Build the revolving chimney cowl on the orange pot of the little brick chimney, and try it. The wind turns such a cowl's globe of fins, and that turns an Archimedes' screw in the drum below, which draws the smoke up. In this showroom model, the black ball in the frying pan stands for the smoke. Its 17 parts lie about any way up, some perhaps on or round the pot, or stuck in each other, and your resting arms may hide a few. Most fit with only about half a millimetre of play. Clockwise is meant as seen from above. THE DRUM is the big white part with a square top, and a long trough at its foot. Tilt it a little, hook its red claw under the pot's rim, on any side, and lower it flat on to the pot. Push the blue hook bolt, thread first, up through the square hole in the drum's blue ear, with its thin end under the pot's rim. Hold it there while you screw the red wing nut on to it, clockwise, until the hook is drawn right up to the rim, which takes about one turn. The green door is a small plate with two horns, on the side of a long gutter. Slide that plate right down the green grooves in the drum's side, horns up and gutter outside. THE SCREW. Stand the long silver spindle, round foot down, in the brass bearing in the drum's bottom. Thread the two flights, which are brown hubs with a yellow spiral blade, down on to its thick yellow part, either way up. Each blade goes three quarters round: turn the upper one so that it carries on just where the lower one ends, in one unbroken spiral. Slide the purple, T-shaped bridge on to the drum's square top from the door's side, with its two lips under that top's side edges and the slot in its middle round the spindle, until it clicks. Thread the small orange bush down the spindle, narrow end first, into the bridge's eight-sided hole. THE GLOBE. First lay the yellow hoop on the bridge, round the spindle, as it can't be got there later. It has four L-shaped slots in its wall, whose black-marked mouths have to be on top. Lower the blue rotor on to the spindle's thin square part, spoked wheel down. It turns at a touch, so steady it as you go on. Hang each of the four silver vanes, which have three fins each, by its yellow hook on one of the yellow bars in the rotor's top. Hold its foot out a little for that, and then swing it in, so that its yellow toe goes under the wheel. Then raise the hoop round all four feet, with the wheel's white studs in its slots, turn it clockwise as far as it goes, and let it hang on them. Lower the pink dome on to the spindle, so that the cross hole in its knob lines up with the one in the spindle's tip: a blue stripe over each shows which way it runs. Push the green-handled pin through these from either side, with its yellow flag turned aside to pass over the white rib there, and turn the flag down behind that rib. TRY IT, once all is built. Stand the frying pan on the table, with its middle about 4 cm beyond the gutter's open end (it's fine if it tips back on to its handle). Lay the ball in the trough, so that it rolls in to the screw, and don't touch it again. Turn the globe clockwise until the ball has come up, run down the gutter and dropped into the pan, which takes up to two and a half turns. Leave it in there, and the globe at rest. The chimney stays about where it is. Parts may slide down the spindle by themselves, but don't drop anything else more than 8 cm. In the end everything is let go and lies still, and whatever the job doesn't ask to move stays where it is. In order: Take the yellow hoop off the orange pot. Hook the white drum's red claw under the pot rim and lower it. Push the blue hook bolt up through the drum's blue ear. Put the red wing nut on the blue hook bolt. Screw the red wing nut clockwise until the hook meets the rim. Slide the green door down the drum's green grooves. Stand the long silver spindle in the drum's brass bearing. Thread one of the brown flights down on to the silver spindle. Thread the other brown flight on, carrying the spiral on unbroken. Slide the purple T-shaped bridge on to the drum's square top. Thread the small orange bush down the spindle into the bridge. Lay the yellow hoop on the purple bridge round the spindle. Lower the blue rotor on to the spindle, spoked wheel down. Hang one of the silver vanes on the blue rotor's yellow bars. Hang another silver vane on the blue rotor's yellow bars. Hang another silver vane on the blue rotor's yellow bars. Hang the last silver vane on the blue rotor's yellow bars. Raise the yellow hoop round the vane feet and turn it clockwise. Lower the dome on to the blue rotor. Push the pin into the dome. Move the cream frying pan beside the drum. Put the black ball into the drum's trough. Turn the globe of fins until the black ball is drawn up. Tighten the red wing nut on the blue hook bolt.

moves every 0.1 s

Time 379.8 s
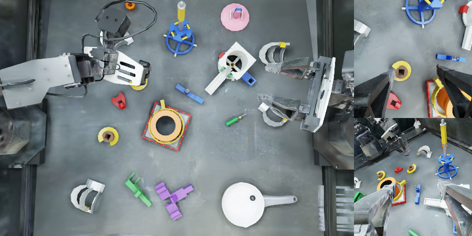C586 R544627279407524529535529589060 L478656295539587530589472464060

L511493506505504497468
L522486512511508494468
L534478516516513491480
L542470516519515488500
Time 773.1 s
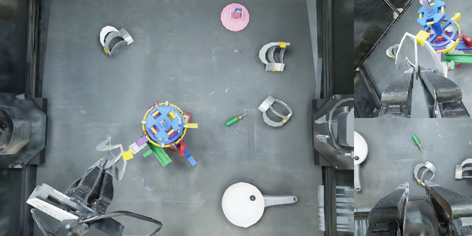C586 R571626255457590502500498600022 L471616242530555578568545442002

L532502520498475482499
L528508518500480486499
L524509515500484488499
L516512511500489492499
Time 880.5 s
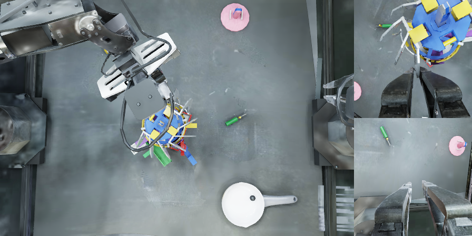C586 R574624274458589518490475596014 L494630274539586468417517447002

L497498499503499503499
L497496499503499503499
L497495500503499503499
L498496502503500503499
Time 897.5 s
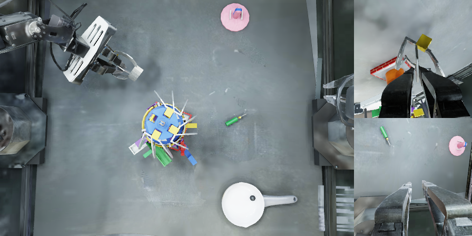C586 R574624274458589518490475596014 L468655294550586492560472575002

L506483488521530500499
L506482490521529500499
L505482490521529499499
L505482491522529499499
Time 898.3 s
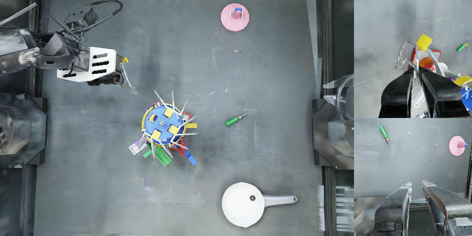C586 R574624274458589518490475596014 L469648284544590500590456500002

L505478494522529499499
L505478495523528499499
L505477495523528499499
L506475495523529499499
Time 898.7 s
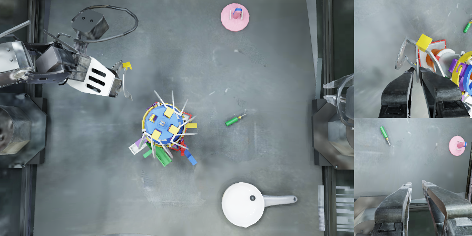C586 R574624274458589518490475596014 L469642281544590507582464455002

L506475496523528499499
L506473496524528499499
L507472497524528498499
L507470496524527498499
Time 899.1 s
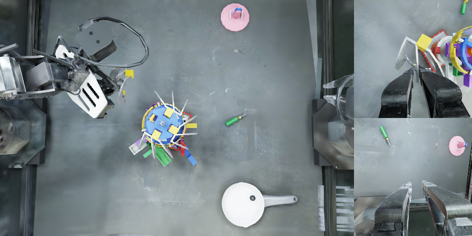C586 R574624274458589518490475596014 L469636279546587515561481423002

L507469498524526498499
L507468496525526499499
L508469496525526498499
L510469495523524497499
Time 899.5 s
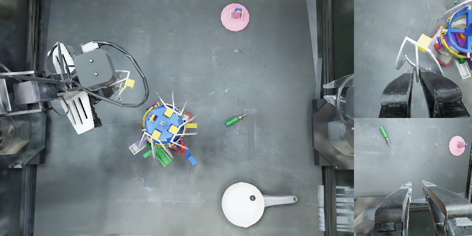C586 R574624274458589518490475596014 L470629277551583523533505406002

L512469494521522496499
L516476491517519495499
L519482487514517494499
L522487484509514493499
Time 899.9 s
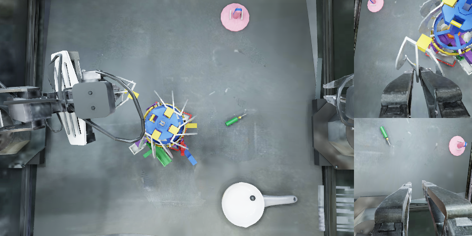C586 R574624274458589518490475596014 L474624273558577525513521403002

L524492481506512492499
L523497481503510493499
L522499481502509493499
L515499487501506495499
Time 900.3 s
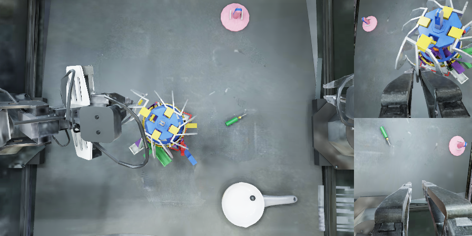C586 R574624274458589518490475596014 L480623267566572520504524403002

L509499494501503497499
L505499498
L504499500
L503498499
L503498500
L503498499
L504499499
L504497500
L504497500
L503497499
L503498499
L503498499
L503498499
L503498499
L503498499
L504497499
L504497499
L504497499
L504497499
L504497499
L504497500
L504497499
L504497499
L503498499
L505500498501501497499
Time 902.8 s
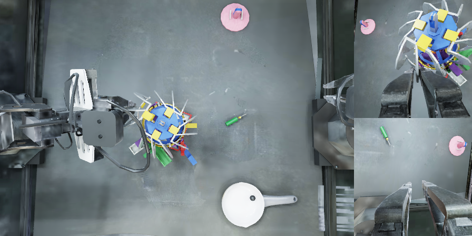C586 R574624274458589518490475596014 L481624266567571519503524403002

L507502498501501496499
L509503497501501495499
L507502498501501496499
L505501498501502497499
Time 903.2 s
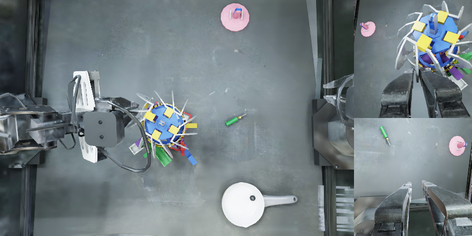C586 R574624274458589518490475596014 L483625266569569520504523403002

L504499499
L504498499
L504497499
L503498500
L503498500
L503497500
L503498500
L503498499
L503498500
L503497500
L503498500
L503497500
L503498500
L503497500
L503498500
L503497500
L503496500
L503498500
L503498500
L503498500
L503497500
L503498500
L503498500
L503498500
L503499501
L503500502502501499499
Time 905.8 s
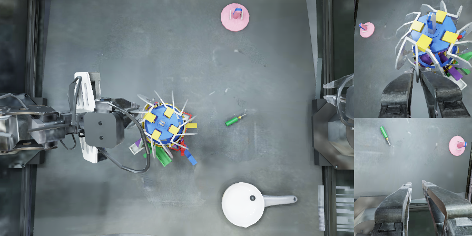C586 R574624274458589518490475596014 L483626265570569519504523403002

L503502503
L503502503
L503501501502499499499
L502499499502497499499
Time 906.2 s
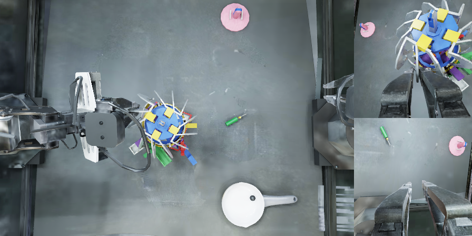C586 R574624274458589518490475596014 L483626266570568520504524403002

L503497497502496499499
L503497495502497499499
L503495496501497499499
L503495496501497498499
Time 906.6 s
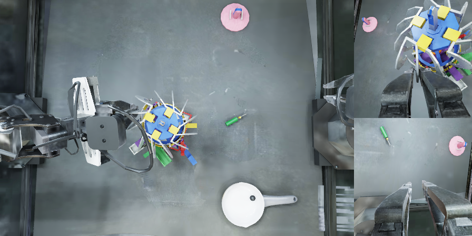C586 R574624274458589518490475596014 L482627265568569525511524403002

L504495497500498499499
L505494498499499499499
L504495499498499500499
L504495499497499500499
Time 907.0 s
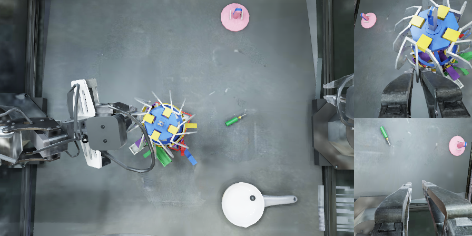C586 R574624274458589518490475596014 L481628264566571524513521403002

L505494500497499500499
L505494500497499500499
L504494501498499500499
L505494502497499500499
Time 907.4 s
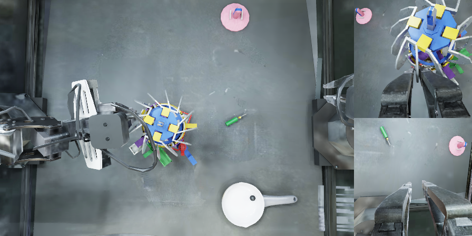C586 R574624274458589518490475596014 L481628263564574522514517402002

L505495502497499500499
L505496502497499500499
L504496502497500500499
L504496502497500500499
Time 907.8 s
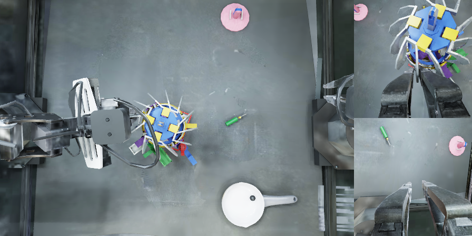C586 R574624274458589518490475596014 L481628263563576518514512402002

L505496502497500500499
L504497501496500501499
L503499501498499501499
L503501500
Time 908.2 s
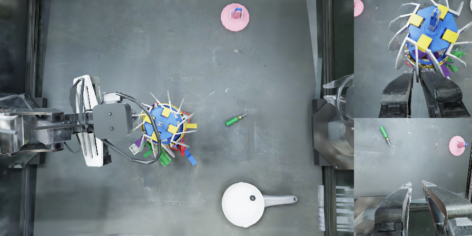C586 R574624274458589518490475596014 L481628263561578516515508401002

L503501500501498500499
L503500499501498499499
L503501499501499498499
L504501501500500496499
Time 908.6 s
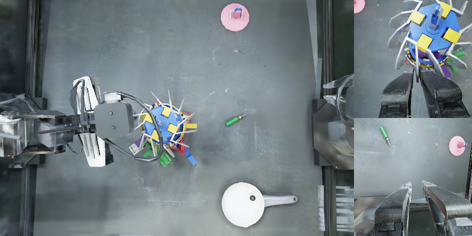C586 R574624274458589518490475596014 L481629263561578517518508402002

L505501501499501494499
L505500501498501492499
L504500501497501491499
L504500501497501491499
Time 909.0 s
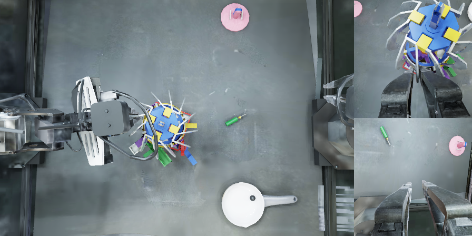C586 R574624274458589518490475596014 L482630262567573514517503402002

L504500501498501491499
L504501501498501491499
L503500501499501494499
L502499501500500497499
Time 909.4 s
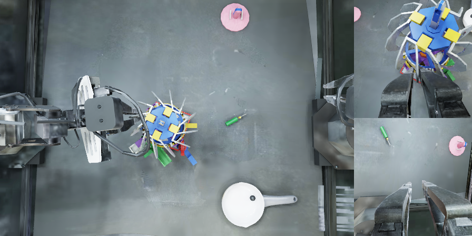C586 R574624274458589518490475596014 L483631262572568512517499401002

L502498500
L502499500
L502499500
L502499500
L502498500
L502498500
L502499500
L502499500
L502499500
L502499500
L502499500
L502499500
L502499500
L502499500
L502499500
L502499500
L502499500
L502499500
L502499500
L502499500
L502498500
L502499500
L502499500
